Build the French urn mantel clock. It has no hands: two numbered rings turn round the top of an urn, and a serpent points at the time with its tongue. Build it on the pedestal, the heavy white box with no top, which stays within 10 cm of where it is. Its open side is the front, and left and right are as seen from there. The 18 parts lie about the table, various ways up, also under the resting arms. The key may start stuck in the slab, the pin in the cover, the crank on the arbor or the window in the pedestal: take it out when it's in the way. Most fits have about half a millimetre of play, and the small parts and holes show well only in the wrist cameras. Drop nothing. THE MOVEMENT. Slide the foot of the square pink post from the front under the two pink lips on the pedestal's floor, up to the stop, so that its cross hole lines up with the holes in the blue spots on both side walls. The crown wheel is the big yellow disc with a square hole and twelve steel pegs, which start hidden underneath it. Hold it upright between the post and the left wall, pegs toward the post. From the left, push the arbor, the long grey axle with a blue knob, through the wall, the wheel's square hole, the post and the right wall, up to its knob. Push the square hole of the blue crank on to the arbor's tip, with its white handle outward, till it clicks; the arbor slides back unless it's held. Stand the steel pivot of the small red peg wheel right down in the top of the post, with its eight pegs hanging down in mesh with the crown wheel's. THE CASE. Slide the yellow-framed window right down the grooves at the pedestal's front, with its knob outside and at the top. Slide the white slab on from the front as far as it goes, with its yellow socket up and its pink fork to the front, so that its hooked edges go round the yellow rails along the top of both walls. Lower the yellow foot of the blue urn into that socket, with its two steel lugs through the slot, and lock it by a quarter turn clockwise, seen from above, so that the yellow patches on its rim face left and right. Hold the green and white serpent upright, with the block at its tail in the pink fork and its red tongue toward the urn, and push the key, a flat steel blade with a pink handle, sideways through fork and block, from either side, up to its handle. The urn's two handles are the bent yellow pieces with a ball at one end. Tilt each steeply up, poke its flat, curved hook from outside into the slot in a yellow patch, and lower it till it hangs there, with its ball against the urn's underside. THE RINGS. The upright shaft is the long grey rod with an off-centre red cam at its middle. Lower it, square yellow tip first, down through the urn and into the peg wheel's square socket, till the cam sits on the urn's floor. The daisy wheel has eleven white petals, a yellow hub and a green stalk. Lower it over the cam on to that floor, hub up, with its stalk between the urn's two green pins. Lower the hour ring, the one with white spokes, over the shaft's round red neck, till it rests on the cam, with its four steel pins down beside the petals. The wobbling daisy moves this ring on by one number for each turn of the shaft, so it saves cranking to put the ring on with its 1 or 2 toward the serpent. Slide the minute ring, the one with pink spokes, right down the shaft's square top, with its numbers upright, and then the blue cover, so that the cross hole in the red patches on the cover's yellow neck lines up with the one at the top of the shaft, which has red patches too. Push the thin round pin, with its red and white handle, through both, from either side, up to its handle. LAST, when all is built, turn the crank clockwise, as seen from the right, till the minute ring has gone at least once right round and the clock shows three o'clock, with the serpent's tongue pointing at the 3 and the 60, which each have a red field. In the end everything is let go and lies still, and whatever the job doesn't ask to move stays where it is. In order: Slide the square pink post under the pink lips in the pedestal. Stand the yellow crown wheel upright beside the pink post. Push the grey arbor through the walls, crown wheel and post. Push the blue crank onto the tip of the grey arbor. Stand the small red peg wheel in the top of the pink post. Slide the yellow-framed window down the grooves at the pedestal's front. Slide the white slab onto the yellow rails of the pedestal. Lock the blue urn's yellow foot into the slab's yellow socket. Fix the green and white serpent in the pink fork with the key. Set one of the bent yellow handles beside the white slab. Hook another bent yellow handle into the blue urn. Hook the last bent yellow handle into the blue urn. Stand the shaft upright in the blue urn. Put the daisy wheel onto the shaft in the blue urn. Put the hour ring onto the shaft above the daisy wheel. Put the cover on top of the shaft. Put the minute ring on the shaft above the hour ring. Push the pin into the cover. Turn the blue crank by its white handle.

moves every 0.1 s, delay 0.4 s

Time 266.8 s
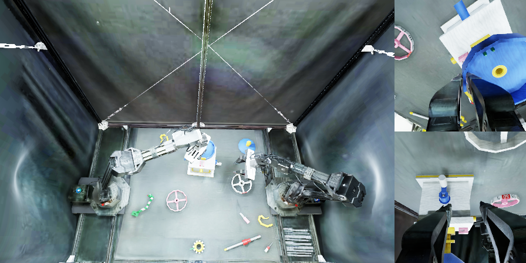C563 R556784341444583505492501400036 L507759347499600501558500582004

L499505500
L499505500
L500504501
L500504500
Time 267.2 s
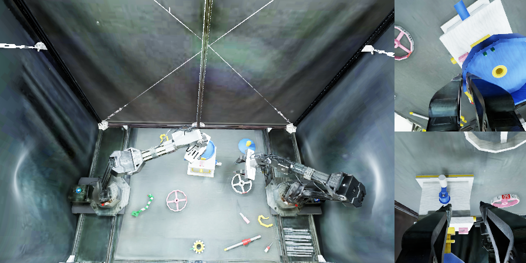C563 R556784341444583505492501400036 L507759347499600501558500582004

L499504501
L501503501
hold
L501496501
L501496501
L501496501
L501496500
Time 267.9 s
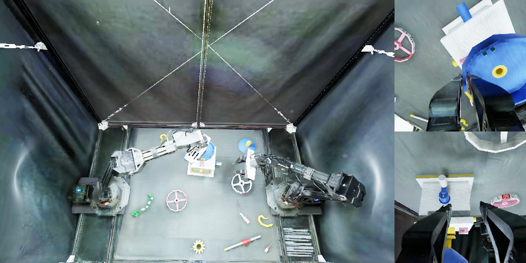C563 R556784341444583505492501400036 L507761347497600500558502582004

L501496500
L501497500
hold
L500498500
hold
L500500500
L500501500
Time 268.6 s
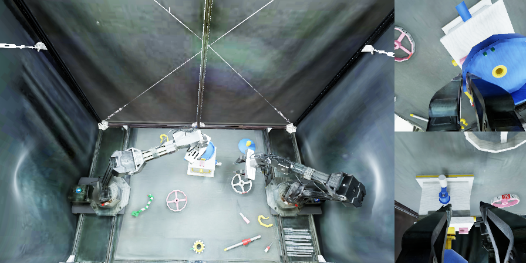C563 R556784341444583505492501400036 L507761347497600500558502582004

L500502500
L500503500
L500504501
L500505500
L500505499
L499504500
L499503500
L499502500
L499503500
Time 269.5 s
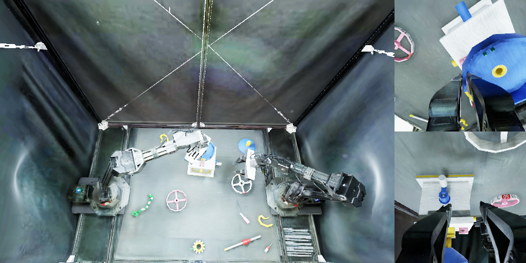C563 R556784341444583505492501400036 L507762347497600500558502582004

L499502500
L499502500
L499503500
L500502500
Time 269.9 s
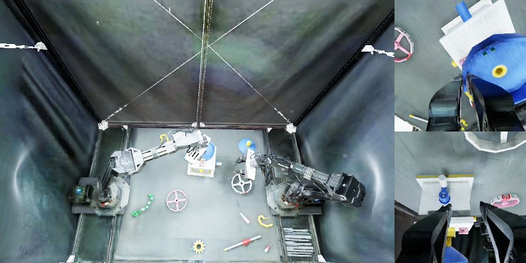C563 R556784341444583505492501400036 L507762347498600500558501582004

L500503501
L500502500
L500503500
hold
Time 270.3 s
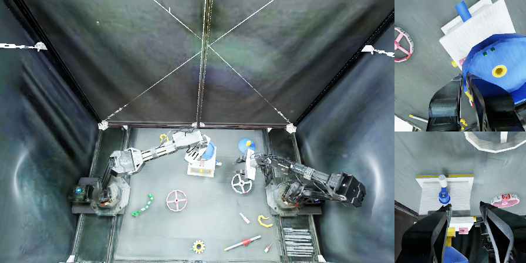C563 R556784341444583505492501400036 L507762347498600500558501582004

hold
L500502500
L499501501500504500497
L497501501499508500497
L496500503499512500497
L496500503499513499497
L495500505500514500497
L495499505500516500497
L495500505499517500497
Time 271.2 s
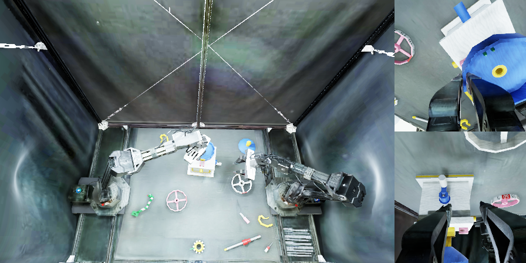C563 R556784341444583505492501400036 L507762348498600500562501578004

L496499505499516499497
L496500506499516500497
L496499506500516500497
L496500506500516500497
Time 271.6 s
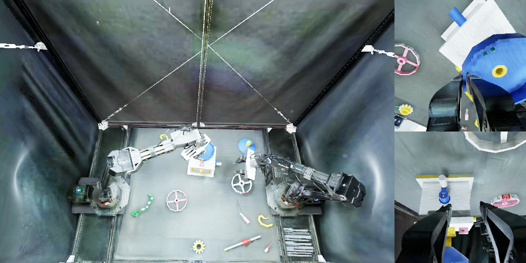C563 R556784341444583505492501400036 L505762349498600501575501566004

L497500506500517500497
L497500506499517500497
L498500506499517500497
L498499507499516500497
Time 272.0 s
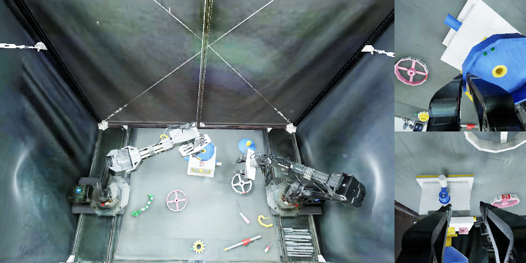C563 R556784341444583505492501400036 L504762352498600501587501549004

L499500507500516500497
L499500507499516500497
L500500507499516500497
L500499508499516500497
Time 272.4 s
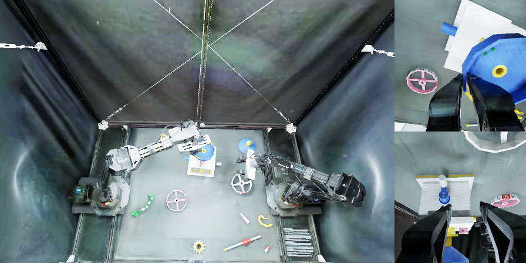C563 R556784341444583505492501400036 L503762354499600501595501530004

L500500508499516500497
L500500508500516500497
L501500508500516500497
L502499507500516500497
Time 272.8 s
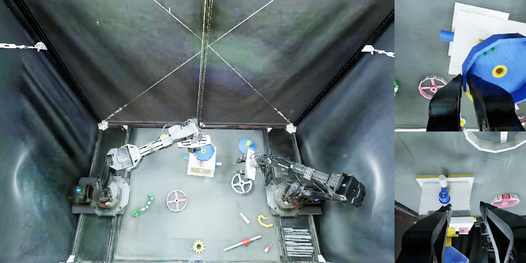C563 R556784341444583505492501400036 L503762356499600501599501513004

L502500507499517500497
L503500507499517500497
L503499507499516500497
L503499507500515500497
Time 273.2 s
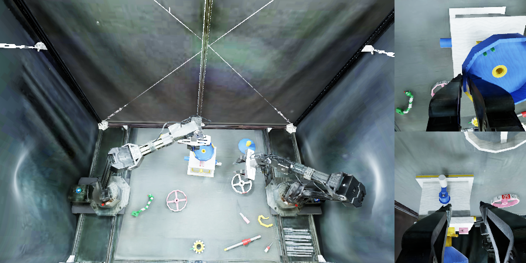C563 R556784341444583505492501400036 L503762359500600502599500490004

L503499507500514500497
L503500505499512500497
L503499505499511500497
L503499505500511500497
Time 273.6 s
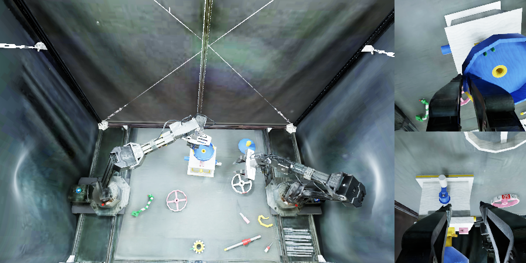C563 R556784341444583505492501400036 L504762362500600501595501470004

L503499505500511500497
L503499505500511500497
L503499505500511500497
L503500504499511500497
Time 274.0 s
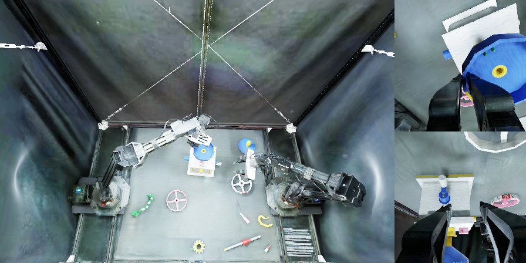C563 R556784341444583505492501400036 L505762363500600501590501456004

L504499504499512500497
L502499503500508500497
L502500501500504500497
hold
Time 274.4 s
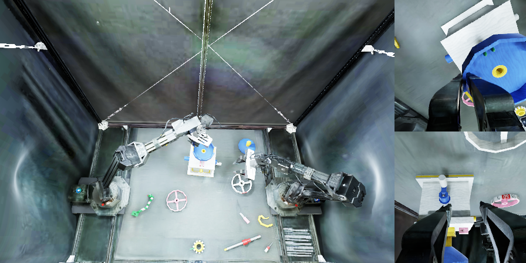C563 R556784341444583505492501400036 L506762365500600502583501445004

hold
hold
hold
hold
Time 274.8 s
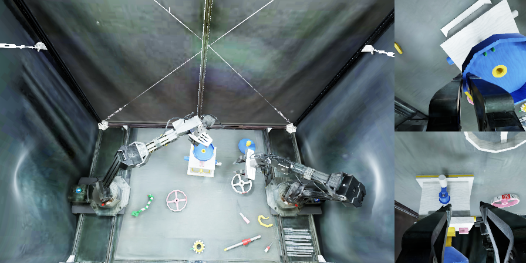C563 R556784341444583505492501400036 L506762365500600501579501439004

hold
hold
hold
R499497488502494500500
R499495476503488499500 L500500500
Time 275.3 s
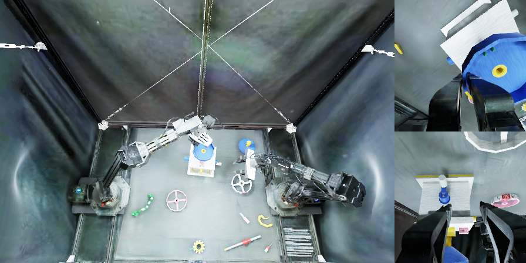C563 R556784341444583505492501400036 L506762365500600501579501438004

R501493464505483497500 L500499500500500500514
R503493458506480496500 L500500500500500500510
R503496470504486497500 L500500500500499500506
R506497472504486497500 L500490500
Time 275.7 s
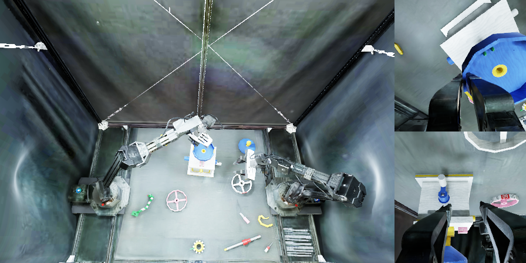C563 R556784340444583504495502400036 L506762365500600501578501438004

R509497470506484496500 L500484500
R510499463507480494500 L499478501
R511503463507480493500 L499477500
R512509467506481491500 L498476500
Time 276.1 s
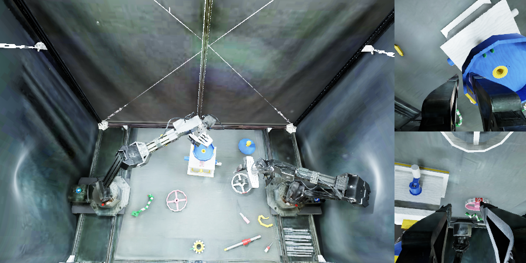C563 R557781328446584498516508402036 L506762366500600501577501437013

R512512470506481490500 L498476500
R512515473507481488500 L492485494498499500527
R512515475508482488500 L485494488496499501527
R512515477508482488500 L479496481495500500515
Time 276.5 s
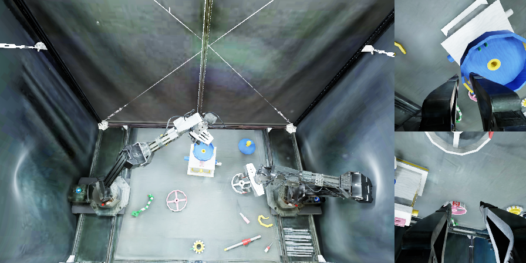C563 R560781316453588494537514408036 L507756366500600501577501436013

R510514479508483488500 L473495477494500500500
R510514482509484488500 L469499474494500500500
R509513483509484489500 L466503472494499500500
R506508489506488493500 L475501480496499500500
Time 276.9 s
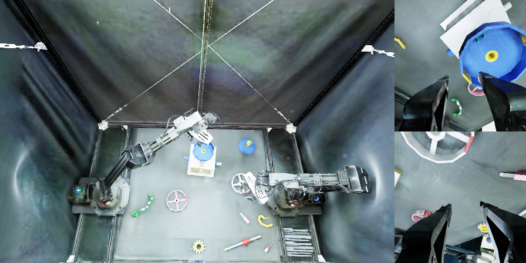C563 R564786308465593492556514419036 L506754364498600499576500435038

R506507492506490494500 L475503479496499500500
R506508492508490493500 L472508476495500500500
R506508491507489493500 L473507477495500500500
R506508491507489493500 L474511476495500500500
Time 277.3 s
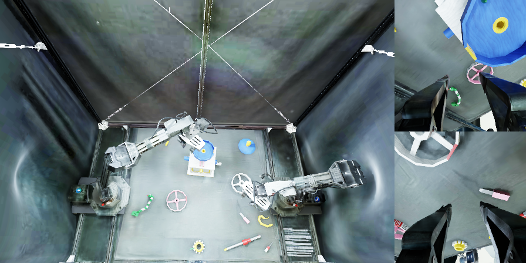C563 R569792301482598497575512435036 L496756355498600491576496435039

R505507493508490494500 L474514474495500501500
R506507492508489494500 L472517472495500501500
R506506493509489494500 L473520469495500501500
R506506493509489495500 L474522468494500501500
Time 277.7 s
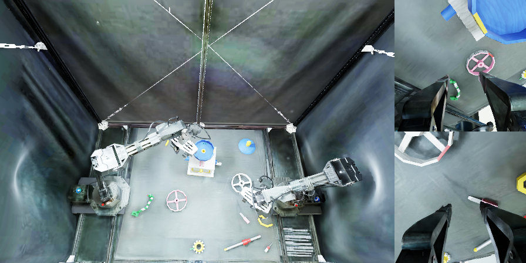C563 R572795298490599503583510445036 L488759348498599485576492436039

R505505494509489495500 L475523469494500502500
R502503496506492497500 L482515479496501502500
R503503497506493497500 L483517479496501502500
R503504496507492497500 L480520476496500502500
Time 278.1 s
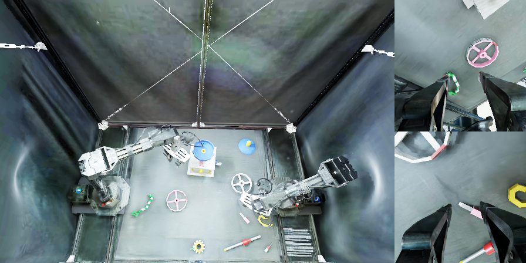C563 R574798296497599512590508457036 L479766339497598479577489437039

R504504494509489496500 L477524471495500502500
R503502496507492497500 L483517478496500502500
R503502497507492498500 L483518478496500502500
R502502497508492498500 L480522476496500503500
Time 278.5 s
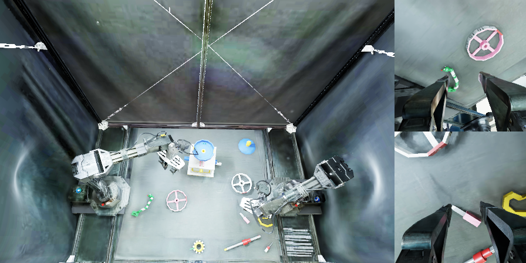C563 R576800294500598520594507467036 L473773332496597475577487437039

R503503495509490498500 L477526472495501504500
R503502496507492498500 L483518479496501503500
R501501496507492499500 L481518480496500503500
R502501497508491499500 L477521477496500503500
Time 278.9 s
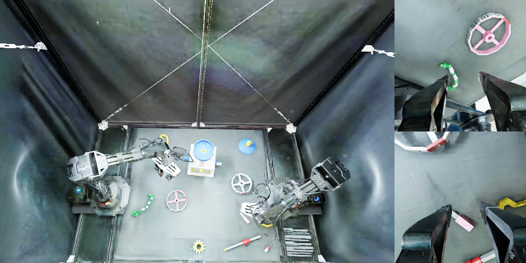C563 R577801293501596527597505476036 L469779325495596471577485438039

R502501496509489499500 L473525473496500504500
R501500497507493499500 L479518480497500504500
R501500497507493499500 L477517481497500504500
R500501496508491500500 L473519479497499504500
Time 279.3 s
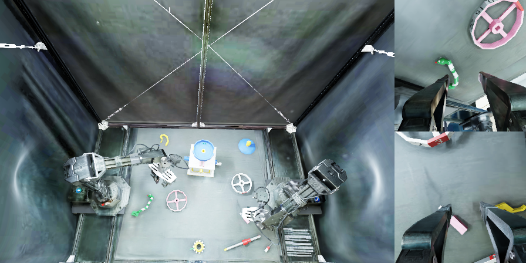C563 R578803291500593537599504488036 L462787318493594467577484438039

R501501495509489500500 L468523475496499505500
R501500496507492500500 L477517482497499504500
R501499495509490500500 L486509490498500503500
R501500494512487501500 L492504494
